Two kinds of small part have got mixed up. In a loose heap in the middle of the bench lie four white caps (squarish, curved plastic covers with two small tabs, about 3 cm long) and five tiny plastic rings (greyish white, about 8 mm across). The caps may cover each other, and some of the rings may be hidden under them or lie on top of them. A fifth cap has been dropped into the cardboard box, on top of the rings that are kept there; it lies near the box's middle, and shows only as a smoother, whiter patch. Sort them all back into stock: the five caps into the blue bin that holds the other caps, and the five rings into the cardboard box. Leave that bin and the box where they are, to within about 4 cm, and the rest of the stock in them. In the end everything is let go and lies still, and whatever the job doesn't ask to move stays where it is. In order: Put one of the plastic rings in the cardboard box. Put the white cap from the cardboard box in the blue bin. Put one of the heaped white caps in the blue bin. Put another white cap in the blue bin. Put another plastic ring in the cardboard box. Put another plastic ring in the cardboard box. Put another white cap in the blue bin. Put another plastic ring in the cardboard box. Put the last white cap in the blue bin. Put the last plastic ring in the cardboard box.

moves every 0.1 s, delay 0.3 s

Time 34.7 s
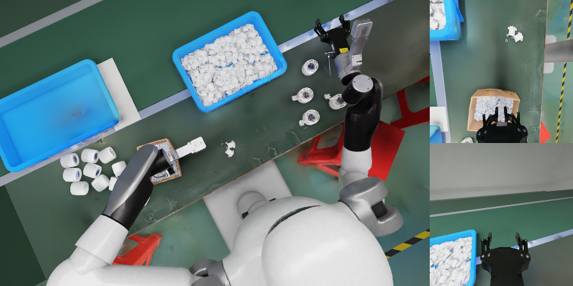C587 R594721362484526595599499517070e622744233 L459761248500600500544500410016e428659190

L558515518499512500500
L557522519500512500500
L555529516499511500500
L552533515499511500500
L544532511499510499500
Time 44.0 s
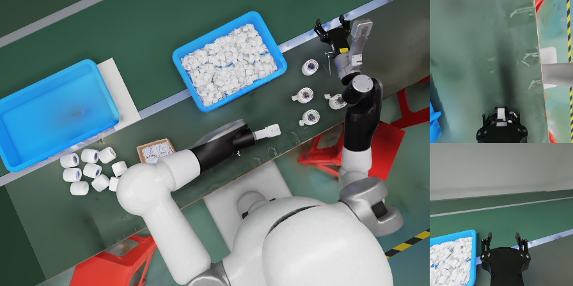C587 R594721362484526595599499517070e622744233 L519784265500600500531500405019e461674234

L491461550510510500504e511457499
L488463558513513501500
L487468561514515502490
L489472562515516503490
L488479563515515504504e505500502
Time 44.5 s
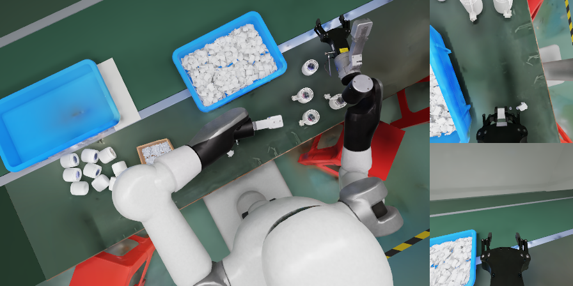C587 R594721362484526595599499517070e622744233 L517767283502599512516511402019e464661234

L489484564515515504500e503511504
L492497559513514503490
L492506557512513504490
L494519540509510504504
L496526525507507503500e502534506
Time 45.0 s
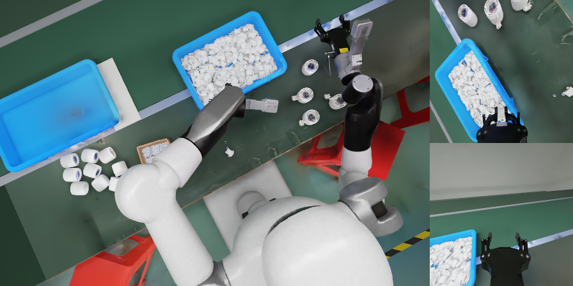C587 R594721362484526595599499517070e622744233 L511757316504593538486538408019e468660235

L499523510503504501490e496531502
L501518501
L501507501500499499504
hold
L502499501500500500490
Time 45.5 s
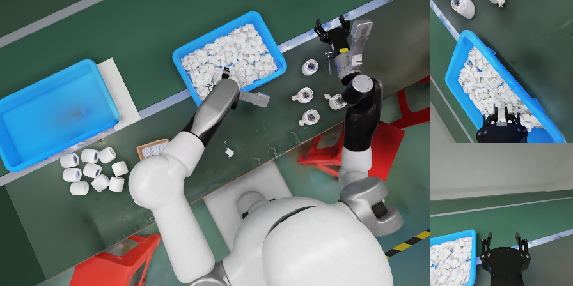C587 R594721362484526595599499517070e622744233 L509767328504588547474546415019e471671238

L501498501
hold
hold
hold
hold
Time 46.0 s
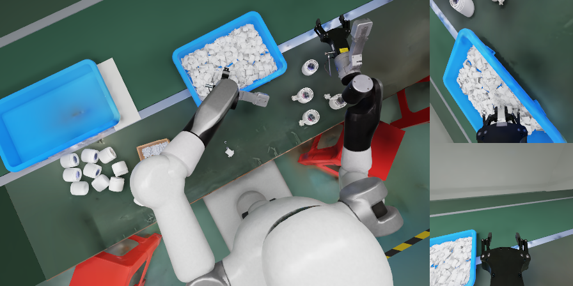C587 R594721362484526595599499517070e622744233 L509768328504588547475546415019e471672238

hold
L500500500500500500514
L500501500500500500511
L500494499500501500508
L500486498
L499474486497503502500e485487493
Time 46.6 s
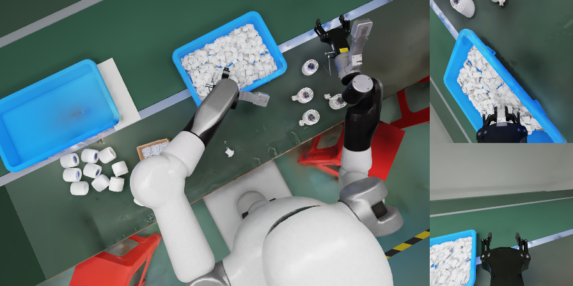C587 R594721362484526595599499517070e622744233 L509768328504588547475546415029e470671237

L500467474495505503500e481479489
L502476461493507503488
L500489449491509505488
L500502443489510505492
L499509444489511505500e483495490
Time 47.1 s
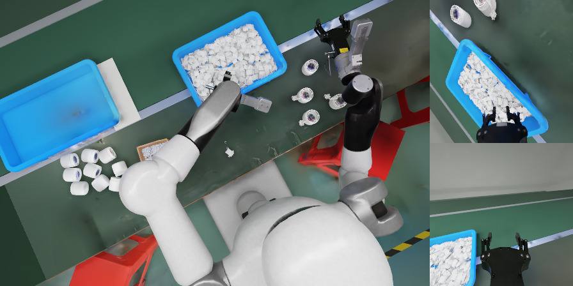C587 R594721362484526595599499517070e622744233 L510757317504592539466538414026e465665234

L500516445488512504500e485503492
L502520445487512503500
L501523446488511503500
L500525448489511503500
L500525456490510502500
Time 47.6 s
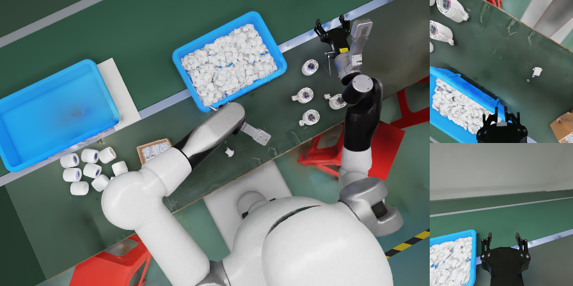C587 R594721362484526595599499517070e622744233 L511763288502598518446516417018e458660230

L500524464491509501500e495516501
L500519478494506501500e496517501
L502514487496502500500
L502506496
L501502499
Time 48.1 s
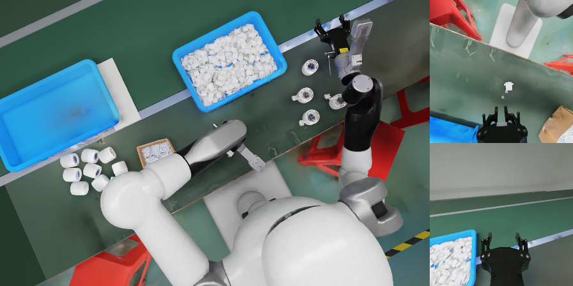C587 R594721362484526595599499517070e622744233 L510775268499600501433501426018e457663230

hold
hold
L500506501
L500511502
L500518500
L501522500
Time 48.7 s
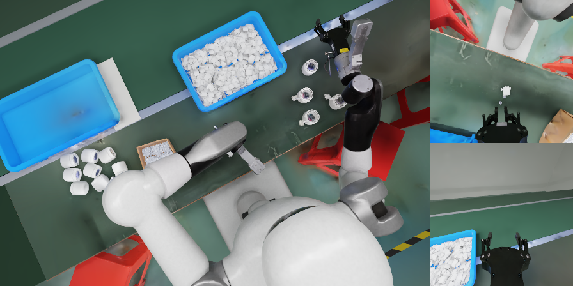C587 R594721362484526595599499517070e622744233 L511777267499600500432500426018e457666231

L501518499
L501511499e496514499
L500505500501500499487e494511497
L500503500500500499487
L499502498499500500494
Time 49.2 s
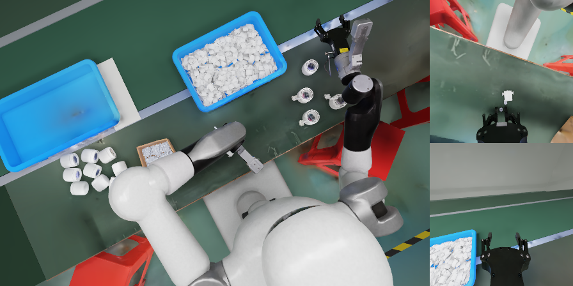C587 R594721362484526595599499517070e622744233 L511784267499600500432499427017e458671232

hold
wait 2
L497494498
L494487497
L479475493
L466467487
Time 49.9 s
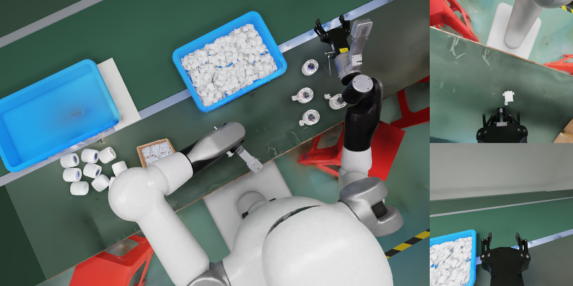C587 R594721362484526595599499517070e622744233 L511785266500600500432500427007e455671229

L452467483
L445471480501498500500
L441476478e459485446
L440480477e463492442
L440487476
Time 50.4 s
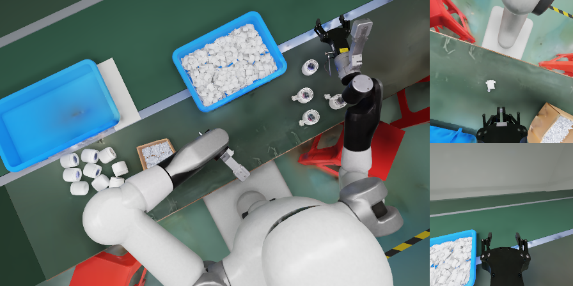C587 R594721362484526595599499517070e622744233 L493771259500600500432500427007e443662216

L440491476501497500500
L443501476501497500500
L446509478e483521448
L462519484e488527466
L478527490500497499500
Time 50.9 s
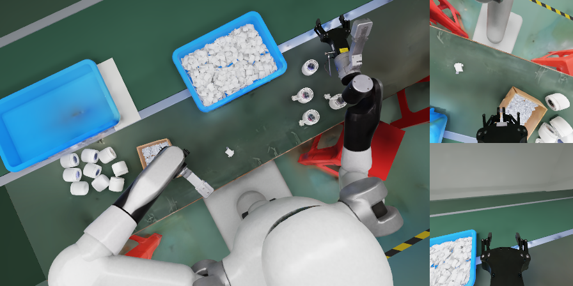C587 R594721362484526595599499517070e622744233 L465766247500600500433500426007e429659192

L491522495
L496515497
L500507500e499511498
L500502500e499509496
hold
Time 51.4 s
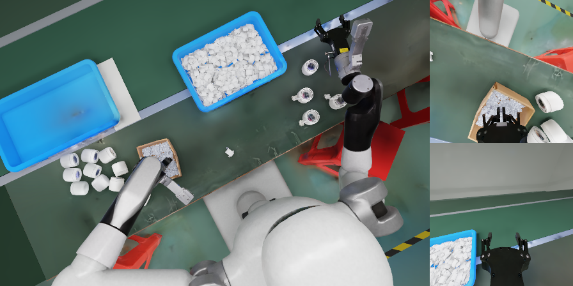C587 R594721362484526595599499517070e622744233 L450776242500600500434500424007e424667180

hold
hold
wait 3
L500500501500500500511
L500500501500500500511
L501492500500500500508
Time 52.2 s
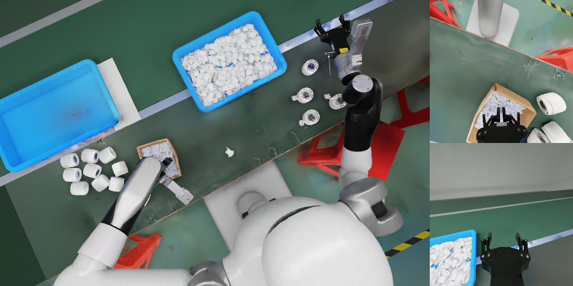C587 R594721362484526595599499517070e622744233 L451777241500600500434500425007e424669179

L502485500
L512469504
L522457506
L540463513501500500514
L554475516501500500514
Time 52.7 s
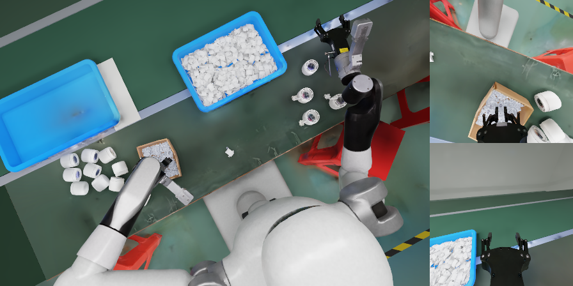C587 R594721362484526595599499517070e622744233 L452771241500600499435499424016e424667181

L563490515501501500510
L564500514
L565511512
L565516513e532500562
L563521512499500500500e537504560
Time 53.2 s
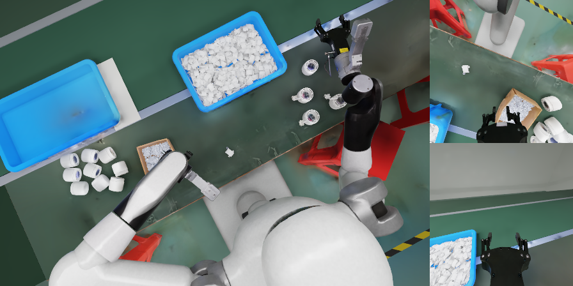C587 R594721362484526595599499517070e622744233 L478760248500600501437501423030e430663195

L559523512
L552524509
L544524507
L527519503
L515514501
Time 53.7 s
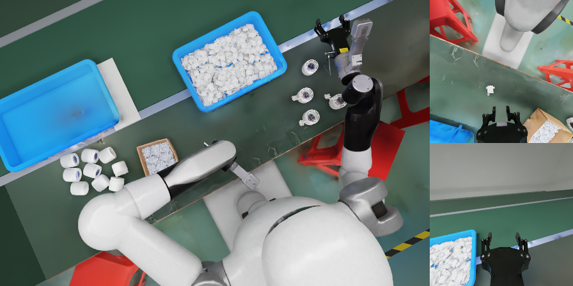C587 R594721362484526595599499517070e622744233 L508770255499600501437500423030e445666220

L505507501e507499505
L502503500e504496503
hold
hold
hold
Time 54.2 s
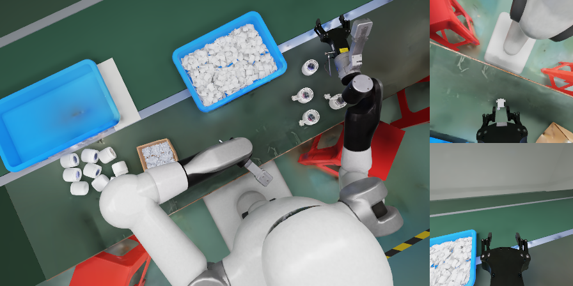C587 R594721362484526595599499517070e622744233 L516775256500600500436500423030e452672228

L500506500
L500511501
L499517500
L500520499
L500516498
L501511498
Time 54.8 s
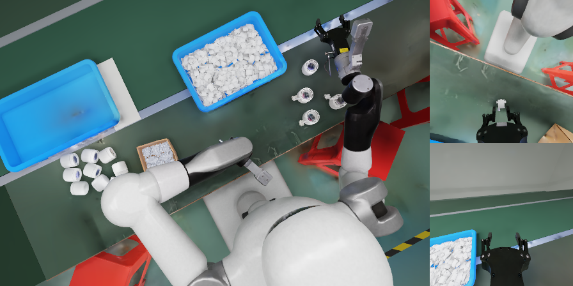C587 R594721362484526595599499517070e622744233 L515779256500600501436500423030e453673229

L501506500500500499481
L500503500500500500481
L499501500500499500488
L499500500500500500493
L500500499500500500493
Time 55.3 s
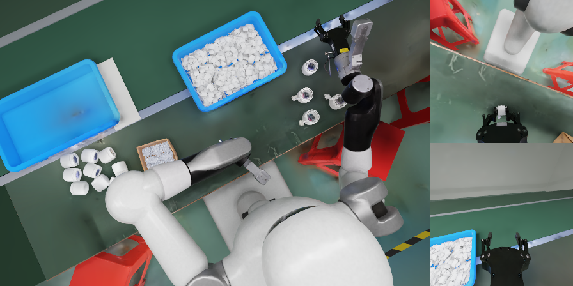C587 R594721362484526595599499517070e622744233 L516784256500600500436500423019e454676229

L500500499500500500493
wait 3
L500493502
L499486504
L496473519502500500490
L493464533504499500490
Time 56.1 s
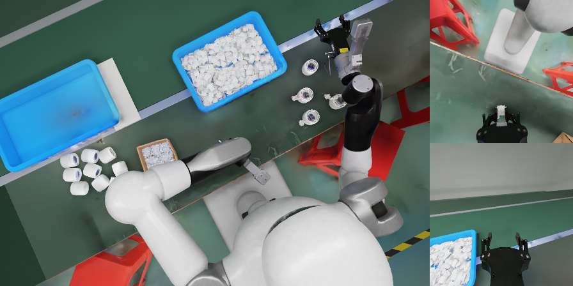C587 R594721362484526595599499517070e622744233 L515783256500600500437500423019e454675229

L490463549508499500490
L488467556510499500490
L486473560512499500490
L486476562512499499490
L487481562513499499490
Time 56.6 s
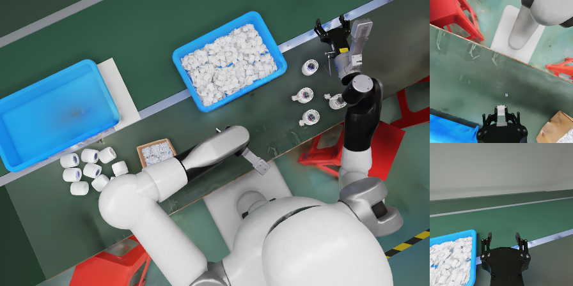C587 R594721362484526595599499517070e622744233 L512768273500600509437507423019e453668228

L487483564514499500490
L487489562513499500490
L488493563512499499490
L488501559511499499490
L489506556510499500490
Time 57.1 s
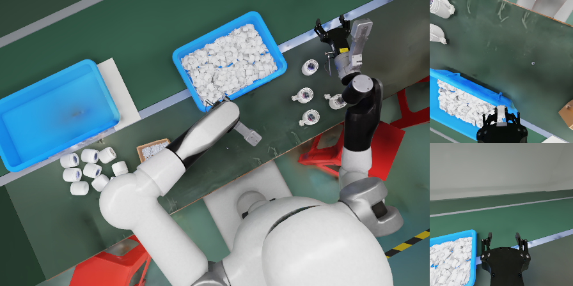C587 R594721362484526595599499517070e622744233 L504759306501595532438526426019e456667230

L492516541507500500490
L495521529505500500490e513529507
L498520513e508525504
L503516503
L503507502
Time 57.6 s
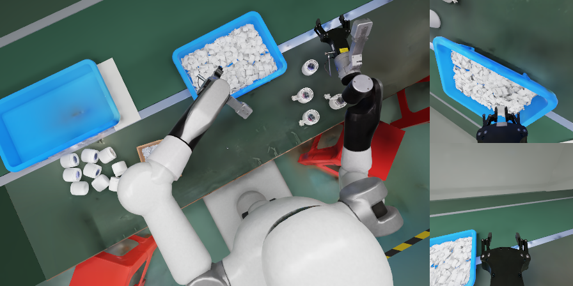C587 R594721362484526595599499517070e622744233 L498763331500588548438537431019e463674234

L501502501
hold
hold
hold
L501500500500500500514
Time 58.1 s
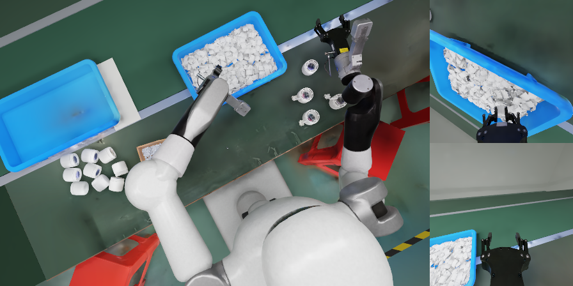C587 R594721362484526595599499517070e622744233 L499767332501588547439538431019e465680235

L501500500500500500511
L501493499500500500508
L501485497
L503476480497500500500
L506473463494499500500
L510482450492500499488e475488485
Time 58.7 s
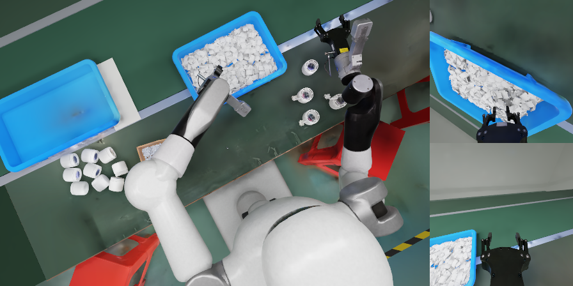C587 R594721362484526595599499517070e622744233 L499765331501588547438538431029e463678234

L511494442490500499488e476495484
L512505438488499499492
L513509438488500500500
L512513439488500500500
L511516439487499500500
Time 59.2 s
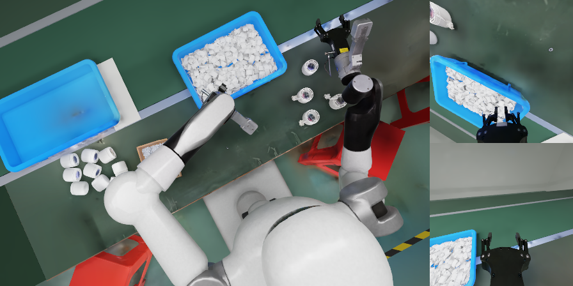C587 R594721362484526595599499517070e622744233 L504760305501595532439525425018e454673229

L510520440487499500500
L511523441488500500500
L509523449489500500500e501500501
L508521457490500500500e504498503
L503515476494500501500
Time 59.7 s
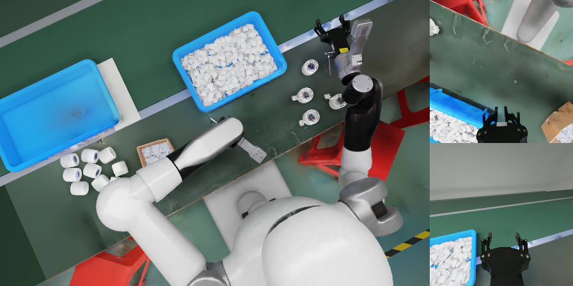C587 R594721362484526595599499517070e622744233 L510769274500599510440509421018e450673226

L502512486497500500500
L501507494
L500503497e503497502
Le503495502
hold
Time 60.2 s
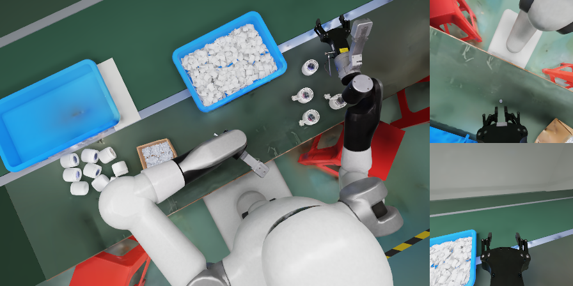C587 R594721362484526595599499517070e622744233 L512776261500600500440500420018e451674227

hold
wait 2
L502505500
L502510501
L501517500
L500522500
